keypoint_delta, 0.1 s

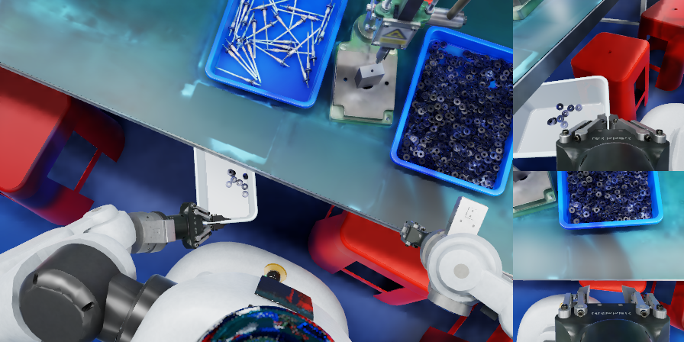R 300 1131 82, 9 97 22, 92 0 -39, 51. L -60 1314 124, 70 70 16, 8 14 -99, 3. Camera 1241, 0 99 17, 100 0 0

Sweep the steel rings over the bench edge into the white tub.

R500500500496500502504500498 L457499497492498540485500530
